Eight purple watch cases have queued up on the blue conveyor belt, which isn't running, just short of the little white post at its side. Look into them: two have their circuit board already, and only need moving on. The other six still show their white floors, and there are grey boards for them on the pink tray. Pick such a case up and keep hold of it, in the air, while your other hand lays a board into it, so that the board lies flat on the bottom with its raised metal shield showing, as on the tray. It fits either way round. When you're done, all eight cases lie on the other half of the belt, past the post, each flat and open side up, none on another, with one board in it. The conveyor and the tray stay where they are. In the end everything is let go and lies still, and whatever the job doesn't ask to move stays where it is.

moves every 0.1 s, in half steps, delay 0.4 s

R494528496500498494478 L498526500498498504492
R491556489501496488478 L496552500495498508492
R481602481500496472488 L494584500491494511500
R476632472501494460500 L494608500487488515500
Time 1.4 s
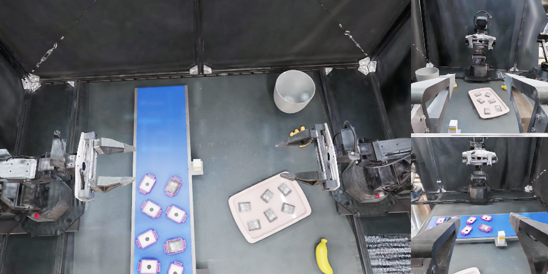C568 R540682315400501494494501600063 L460676311600496507494506600063

R474652464500494448500 L492608499483480511500
R474658466500494442500 L492600503483474507500
R474656466500496440500 L489596509487464511500
R472650466502498442500 L487594513491456517500
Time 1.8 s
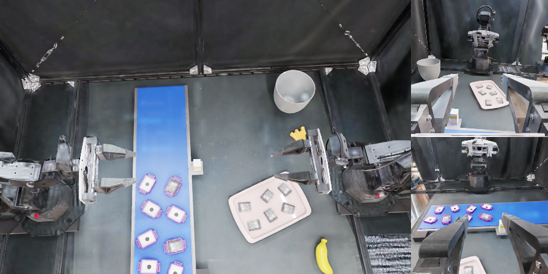C568 R538694314401512494494502600042 L459686312600500509491508599055

R472636464503498450500 L487594509492448530500
R472624466503500458500 L487592509489440537500
R472586470504500474500 L489584507487434537500
R472554472501498486500 L488580505488430533500
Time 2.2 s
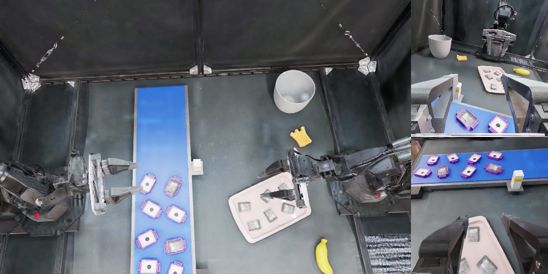C568 R534723309412547492493504600042 L458704312596509525474518595055

R477520478 L488578505488432533500
R485500487 L488578501488434535500
R491490489 L488566501488448529500
R491488489 L490554505488458523500
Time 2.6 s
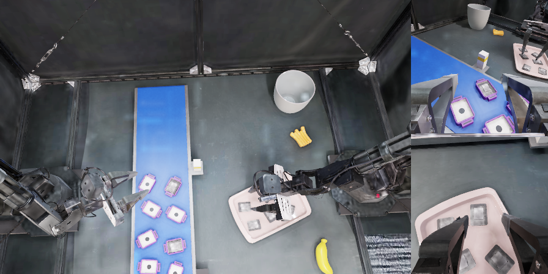C568 R530745304427568493494504600042 L456721313577531556438514577055

R493488489 L496530504493476514500
R493488491 L500512502496490506500
R492488493
R496490496 L504496500
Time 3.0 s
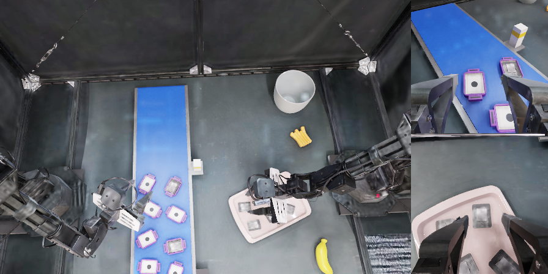C568 R529748303429570493495504600042 L453736313542549577412502547055

R496492498 L504496500
R498496498 L506494500
L504496502
L502496502
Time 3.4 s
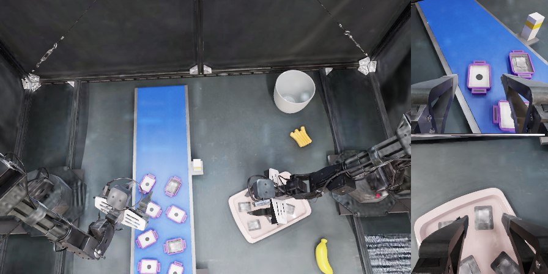C568 R529747302428569493494504600042 L453738314537551578410500543055

hold
L502496498
hold
hold
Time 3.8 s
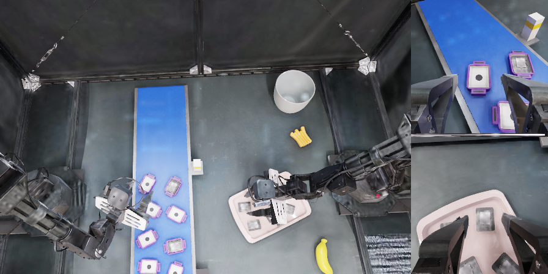C568 R528747302428569492493504600042 L453738314536551578410500543055

hold
R500510500 L504514506
R500522500 L505528514500498498500
R500532500502498500500 L505540520
R502536500 L500544524
R506530502 L497534518
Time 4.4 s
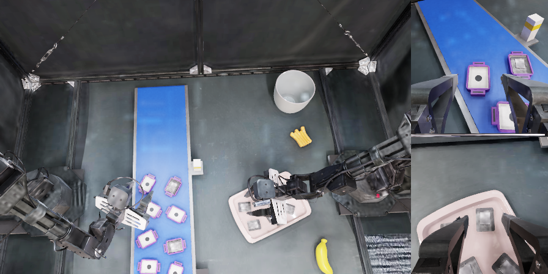C568 R528746302428569492493504600042 L454737314537551577410501543055

R508524503 L493522512
R510518503 L489516507
R512514505 L489516507
R512512505 L489516507
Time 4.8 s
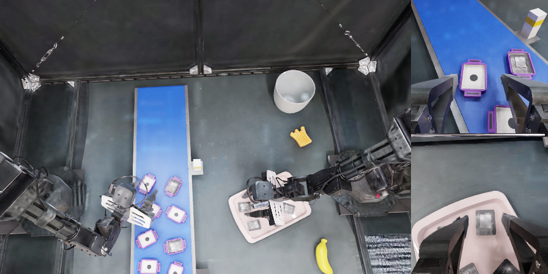C568 R527750302426567492493504600042 L456742316538551577409503542055

R512512503 L489516509
R512512503 L489512509
R510510505 L487510507
R508508503 L487510507
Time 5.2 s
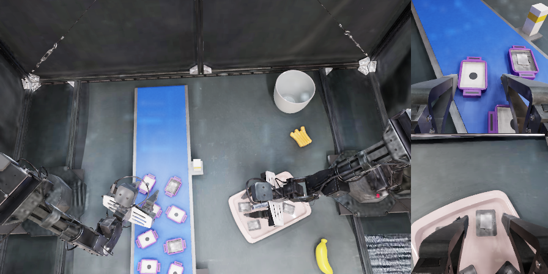C568 R526751302426567492492503600042 L456745316538551577410503543055

R502504500 L487510507
L487510507
L490508505
L490508505
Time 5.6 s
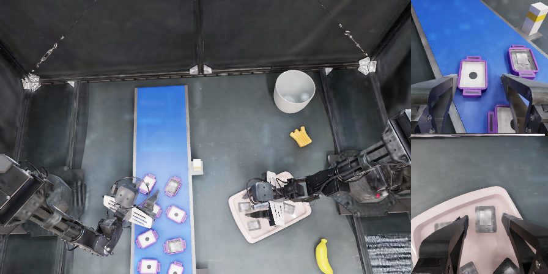C568 R527752302427568492492503600042 L457745316538551577410503543055

L488510505
L488508505
L488508505
L488510505
L490508505
L490508505
L490508505
L490508505
R502502502 L490504505
R502504502 L490500505
R500504500 L490500505
R504506500 L490500505
R504504500 L492500503
L492502503
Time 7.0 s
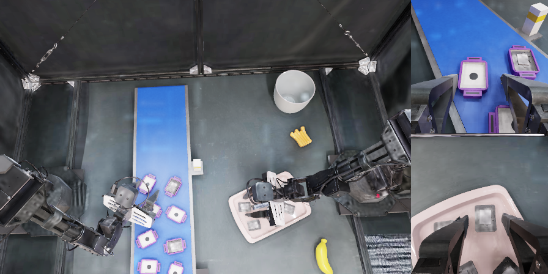C568 R528752302427568492492503600042 L457745316539550577410502543055

L494500504
L494500504
R502502500498500498480 L494500502500498502473
R502504502500500498480 L496502502500498502473
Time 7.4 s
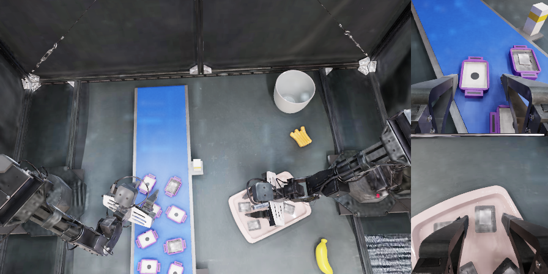C568 R527752302427568492492503600042 L456745316538551577410502543055

R502504498500500498489 L498500502500498502485
R504504496500498498495 L498502502500498502492
R504502494500498498495 L498502502502498502492
R504502496500498498495 L498502502502500500492
R502502496500498498505
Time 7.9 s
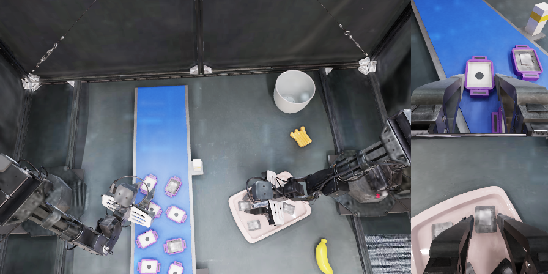C568 R527752303427568493493504600028 L455745317537551577409502542037

R502504496
R504486496 L502486500
R502468496 L502470500
R500450496498498500500 L502456500498502502490
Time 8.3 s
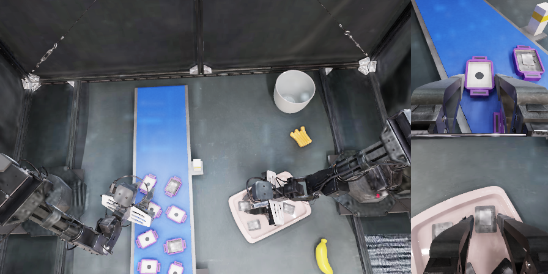C568 R527752303427568493493504600028 L455745317537551578409501542037

R492434497494498506500 L506446496498506502490
R488408499490498505500 L510444495489514511490
R484388503486500503500 L515444493483524519490
R474382506490508499500 L525448488473540520490
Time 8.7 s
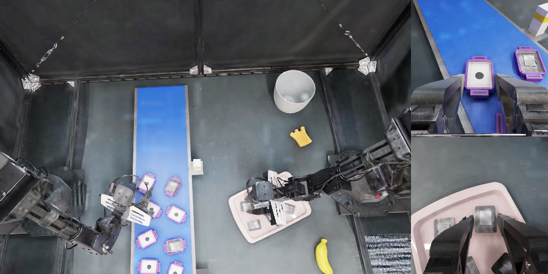C568 R529751302430571492492504600028 L454743317535552578409499542037

R472402502494510498500 L533456484465552518490
R469422508504512500500 L527470488474538506490
R447438508514514503500 L529476486476542498490
R423442505516518505500 L533480480476558496490
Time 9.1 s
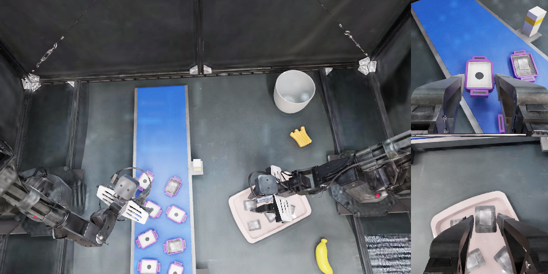C568 R529736301432572486492512599028 L455734317537564567417490555037

R398456503517520509500 L541478481477572486490
R384470502517522513500 L543480481479574479490
R368474501515516515500 L546482477488572469490
R358476500511510517500 L550482475495570462490
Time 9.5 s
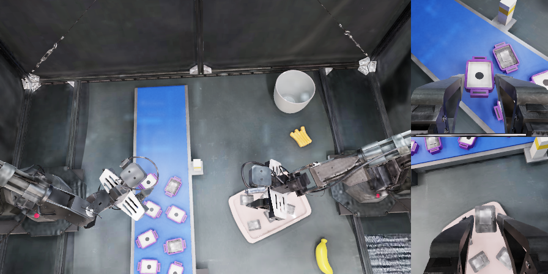C568 R525728302434575494505512599028 L458732315547575546434494575037

R378476499505504514500 L550486467501566464490
R426476503501502510500 L542488475506546472490
R439474506499502508500 L548488473508542467490
R458472505500500506500 L558486472506536468490
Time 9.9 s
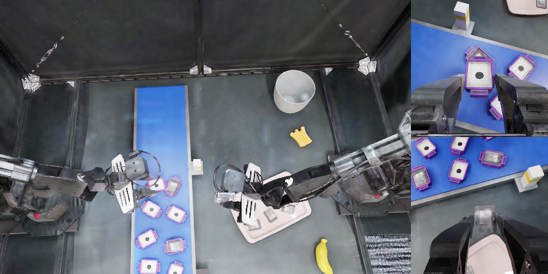C568 R506726303431572510518504598028 L464731313567573513473508596037

R470472504500500506500 L564484474506530470490
R482472505497500508500 L545486483505518482490
R486472505499500508500 L533480488501508486490
R486472505499500508500 L522478496499502492490
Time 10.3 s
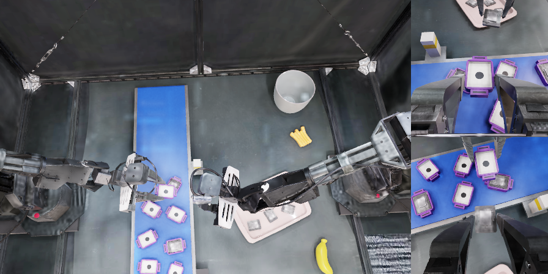C568 R494727302430570512519502598028 L471731308579560492507504600037

R488474505500502506500 L518480495499502492490
R488474503498502506500 L518480495501502492490
R492482503 L518480495500502494490
R496486502 L514484495
